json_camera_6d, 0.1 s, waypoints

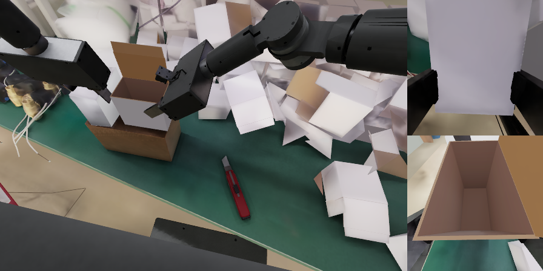R -112 -84 465, -74 25 62, 19 -81 55, 69. L -264 -100 469, 5 30 95, 98 16 -10, 59. Base. Head 12 58. Camera 562, 1 -55 -84
{"right": {"position": [-0.112, -0.084, 0.465], "rotation": [-0.646, -0.524, -0.555, 0.189, -0.814, 0.549], "gripper": 0.069}, "left": {"position": [-0.264, -0.100, 0.469], "rotation": [0.181, -0.942, 0.283, 0.982, 0.157, -0.103], "gripper": 0.059}, "base": [0.000, 0.000, 0.000], "head": [0.208, 1.013]}

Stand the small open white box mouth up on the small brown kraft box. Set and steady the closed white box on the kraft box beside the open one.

{"right": {"position": [-0.112, -0.083, 0.467], "rotation": [-0.648, -0.516, -0.560, 0.185, -0.820, 0.542], "gripper": 0.066}, "left": {"position": [-0.265, -0.100, 0.468], "rotation": [0.176, -0.941, 0.289, 0.983, 0.154, -0.097], "gripper": 0.058}, "base": [0.000, 0.000, -0.001], "head": [0.206, 1.007]}
